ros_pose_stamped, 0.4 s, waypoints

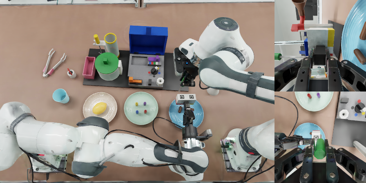R 249 -181 266, -11 14 -98, 99 2 -10, 22. L 168 -228 109, 99 -2 -10, -10 0 -99, 22. Camera -81 26 1034, 34 1 -94, 0 -100 -1
right_pose: {position: {x: 0.2492, y: -0.1812, z: 0.2663}, orientation: {x: -0.699, y: -0.710, z: -0.013, w: 0.087}}
right_gripper: {position: 0.0219}
left_pose: {position: {x: 0.1683, y: -0.2281, z: 0.1089}, orientation: {x: -0.519, y: 0.531, z: -0.479, w: 0.468}}
left_gripper: {position: 0.0221}

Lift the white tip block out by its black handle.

right_pose: {position: {x: 0.3370, y: -0.0976, z: 0.2127}, orientation: {x: -0.730, y: -0.681, z: -0.041, w: 0.034}}
right_gripper: {position: 0.0000}
left_pose: {position: {x: 0.1679, y: -0.1104, z: 0.1330}, orientation: {x: -0.377, y: 0.654, z: -0.369, w: 0.542}}
left_gripper: {position: 0.0002}
